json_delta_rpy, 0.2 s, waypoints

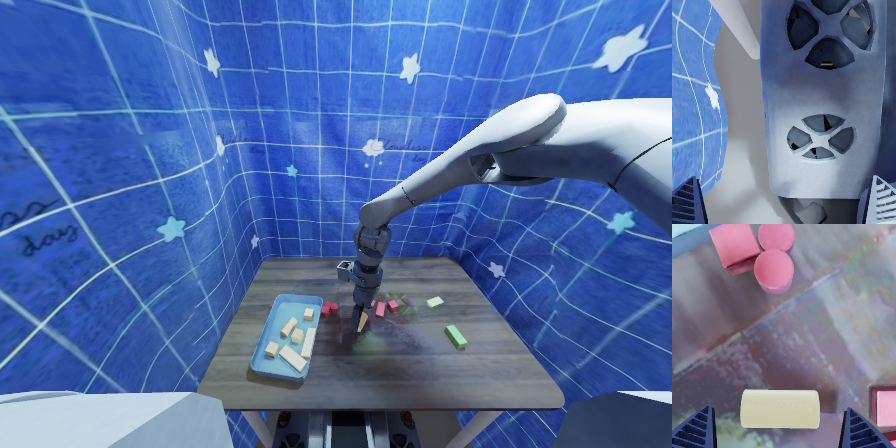R 292 -56 45, 1 2 -100, 84 -54 0, 89. L -89 241 -283, 7 2 -100, 1 -100 -2, 119. Base. Camera -121 23 648, 87 1 -49, 0 -100 -1

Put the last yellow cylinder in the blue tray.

{"right": {"position": {"x": -0.5, "y": 0.8, "z": -11.8}, "rotation": {"roll": 0.0, "pitch": 0.1, "yaw": 0.0}, "grip": 0.76}, "left": {"position": {"x": 0.1, "y": 0.0, "z": 0.0}, "rotation": {"roll": 0.1, "pitch": 0.0, "yaw": 0.1}}}
